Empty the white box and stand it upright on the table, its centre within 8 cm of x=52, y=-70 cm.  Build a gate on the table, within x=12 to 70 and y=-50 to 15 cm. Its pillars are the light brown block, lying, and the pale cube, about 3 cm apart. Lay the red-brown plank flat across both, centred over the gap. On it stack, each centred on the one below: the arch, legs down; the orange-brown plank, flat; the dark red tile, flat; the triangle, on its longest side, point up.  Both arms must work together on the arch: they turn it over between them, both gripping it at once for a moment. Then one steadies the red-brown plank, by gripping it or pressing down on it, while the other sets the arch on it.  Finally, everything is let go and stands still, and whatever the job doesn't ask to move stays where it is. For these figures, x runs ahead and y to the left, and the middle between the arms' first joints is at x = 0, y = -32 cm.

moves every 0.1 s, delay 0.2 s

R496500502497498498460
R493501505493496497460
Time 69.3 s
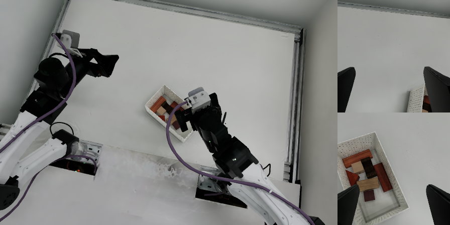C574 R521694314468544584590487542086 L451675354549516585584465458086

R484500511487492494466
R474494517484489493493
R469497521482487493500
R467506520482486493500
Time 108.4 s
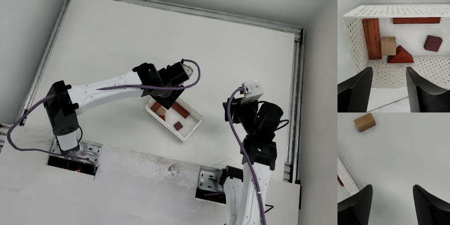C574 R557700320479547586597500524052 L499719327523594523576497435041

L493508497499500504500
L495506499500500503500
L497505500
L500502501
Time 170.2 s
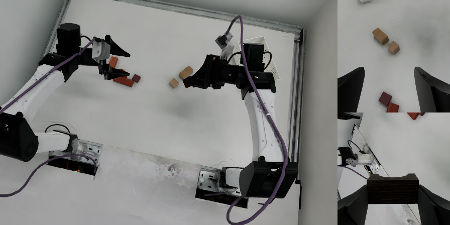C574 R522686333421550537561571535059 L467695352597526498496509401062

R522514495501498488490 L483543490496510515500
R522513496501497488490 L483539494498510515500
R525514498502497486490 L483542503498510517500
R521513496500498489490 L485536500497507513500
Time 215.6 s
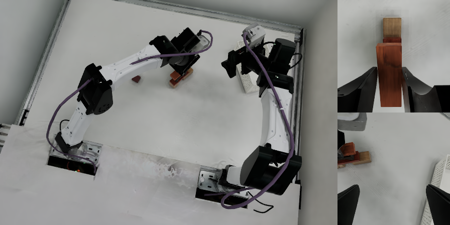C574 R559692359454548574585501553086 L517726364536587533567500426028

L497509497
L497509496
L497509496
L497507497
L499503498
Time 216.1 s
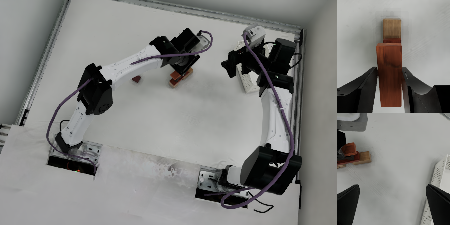C574 R559692359454548574585501553086 L517727364536587533567500426028

hold
hold
hold
hold
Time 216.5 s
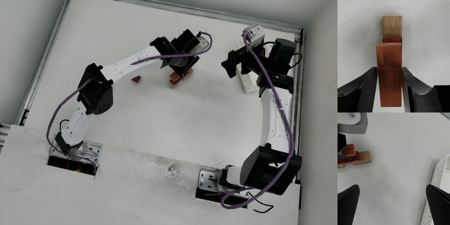C574 R559692359454548574585501553086 L517728364535588532567500426028

L500500499500500501523
L500500499500501501523
L500500499500501501521
hold
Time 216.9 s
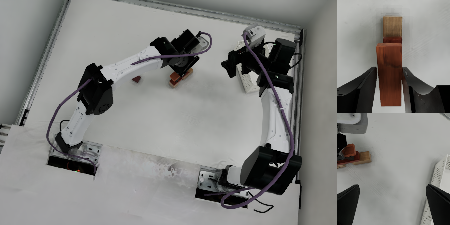C574 R559692359454548574585501553086 L517728364535588532568500426049

hold
hold
hold
L500497500
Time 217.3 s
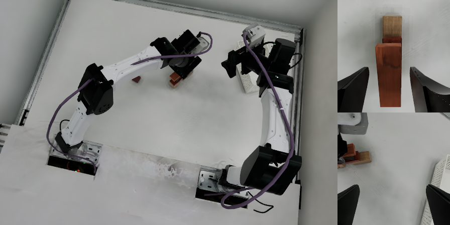C574 R559692359454548574585501553086 L517728364535588532568500426051

L501496500
L501484501
L502472501
L501455501
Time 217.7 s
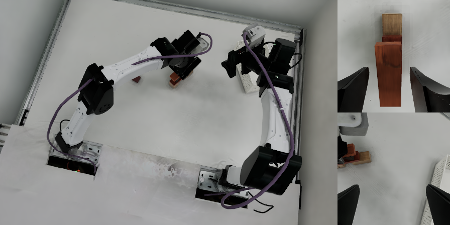C574 R559692359454548574585501553086 L516729363534589531568500426051

L499446500
L484460498500497500500
L469480495499494502500
L451500492497492504500
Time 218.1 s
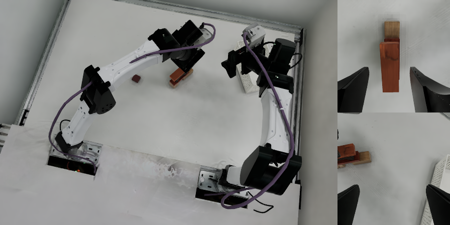C574 R559692359454548574585501553086 L520712366539585535568500426051

L448493499501490500500
L452478508506488494500
L468470516508489490500
L470471518509489490500
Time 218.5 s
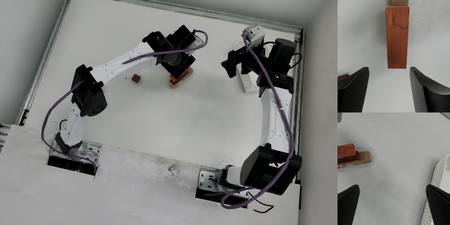C574 R559692359454548574585501553086 L506719359527592529570502428051

L468479515508490491500
L456488509505489494500
L464486509505490494500
L465487512506490493500
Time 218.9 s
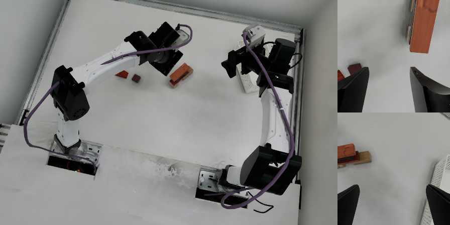C574 R559692359454548574585501553086 L494716361528589535576502435051

L466492511507490492500
L457501508506490493500
L463499509505491494500
L469503511507491493500
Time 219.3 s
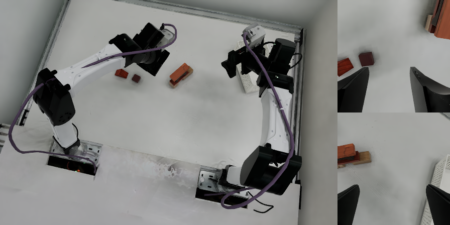C574 R559692359454548574585501553086 L484717361527588539580502440051

L475510511507492493500
L473519507506492494500
L476515509506492494500
L485511511507494494500
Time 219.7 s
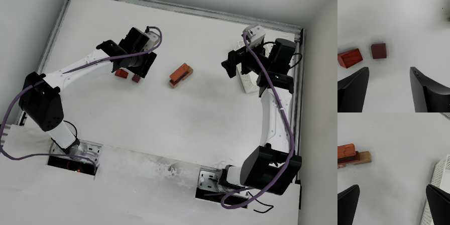C574 R559692359454548574585501553086 L472724361524588541585502447051

L493506512507495493500
L496505511507496493500
L496505510506496494500
L495504509505496495500
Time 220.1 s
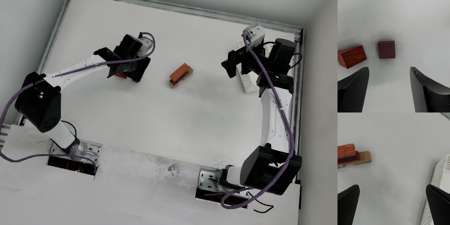C574 R559692359454548574585501553086 L468730362523587543586502449051

L496503508505497495500
L496503507504497496500
L495505506503497496500
L495505506503497497500
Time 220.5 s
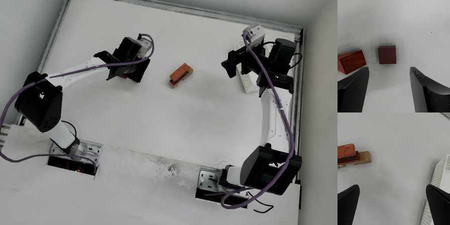C574 R559692359454548574585501553086 L468733362525586545587501450051

L495506506503497497500
L494505505502497497500
L494504504502497498500
L494503504501497498500
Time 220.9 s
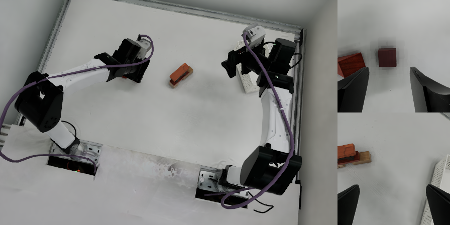C574 R559692359454548574585501553086 L468734363526585547587501450051

L494503503501497498500
L494503503501497498500
L494503503501497498500
L495502502
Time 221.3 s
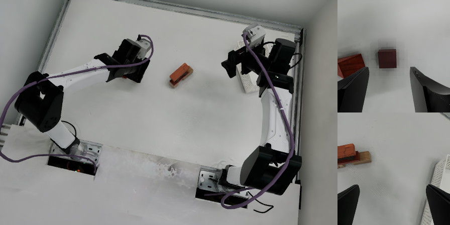C574 R559692359454548574585501553086 L468734363526584547587501450051

L498499503
L501497502
L501496501
L500497500
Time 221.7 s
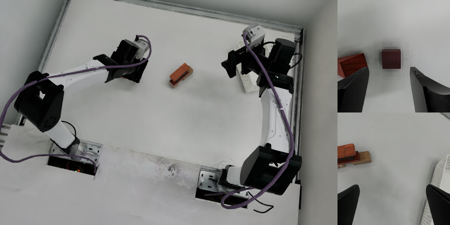C574 R559692359454548574585501553086 L467735364526584548588500452051

L500497499
L500497499
L500497500
L500497500
L500498500
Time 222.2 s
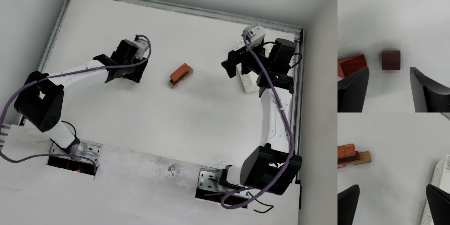C574 R559692359454548574585501553086 L467735364526584548588500453051

hold
hold
hold
L499509499
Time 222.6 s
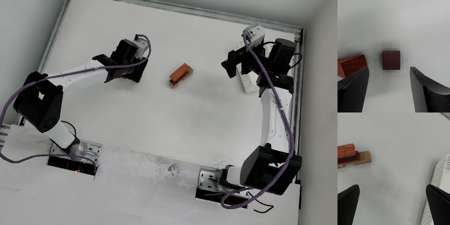C574 R559692359454548574585501553086 L467735364526583549588500453051

L499517499
L500519499
L501520500
L502520502
L502522502
L501524501
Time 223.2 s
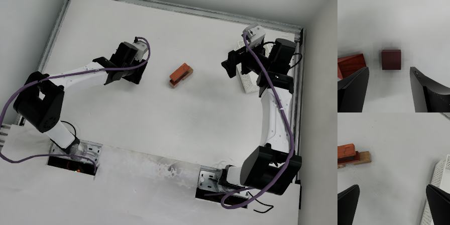C574 R559692359454548574585501553086 L466737363526583549588500453051

L501523500
L501520500
L501519500
L501520500
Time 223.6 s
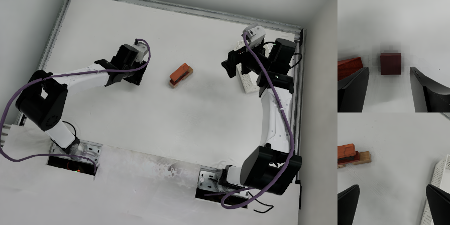C574 R559692359454548574585501553086 L467741364527583550588500453051

L501519500
L500517499498500502500
L500514499
L500513499
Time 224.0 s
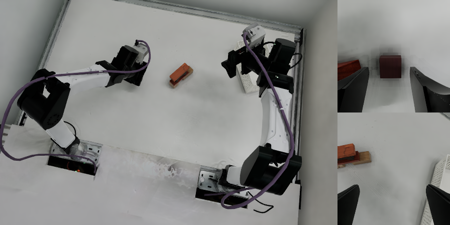C574 R559692359454548574585501553086 L467743364527582550588500453051

L500513499
L500513499
L500511498
L500506499
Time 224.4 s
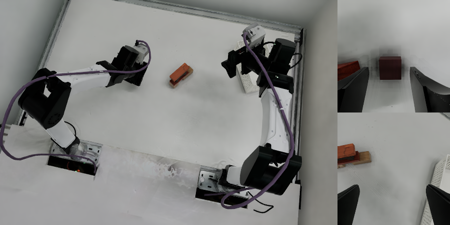C574 R559692359454548574585501553086 L467744364527583549588500453051

hold
hold
hold
hold
